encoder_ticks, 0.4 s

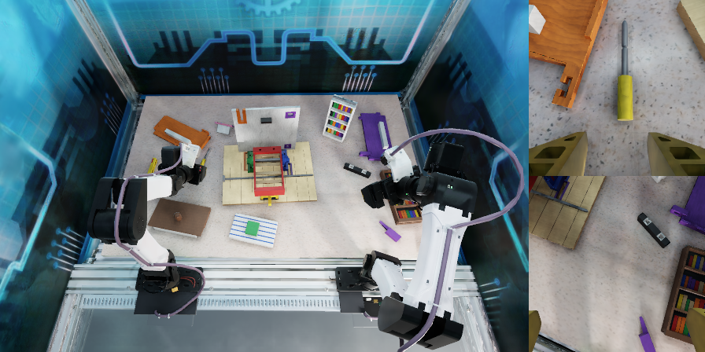R joints -20 54 68 -78 -23 -38, 199 -305 252, 52 24 -82, 41 -91 0, 92. L joints -2 95 37 10 8 10, 384 266 30, 65 -17 -74, -26 -97 -1, 37. Camera -152 -7 942, 48 2 -88, 0 -100 -2
1824,2661,2823,1163,1783,1618,92,2026,3132,2468,2165,2141,2159,37

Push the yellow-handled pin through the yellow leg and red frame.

1824,2661,2823,1163,1783,1618,93,2013,3202,2504,2202,2141,2150,38
